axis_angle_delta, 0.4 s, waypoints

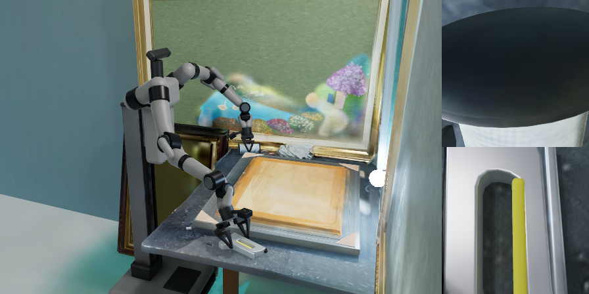R 550 -477 27, 50 -24 -83, -42 -91 1, 89. L 323 454 40, 11 -2 -99, -40 91 -6, 74. Camera 899 -1661 847, -31 89 -34, 94 33 0

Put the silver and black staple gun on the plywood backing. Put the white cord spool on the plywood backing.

right position: 0.4 0.2 -0.1; rotation: 0.68 -0.20 0.70 0.9
left position: 0.2 0.2 -0.2; rotation: 0.42 -0.79 0.44 0.4; gripper: 7.5
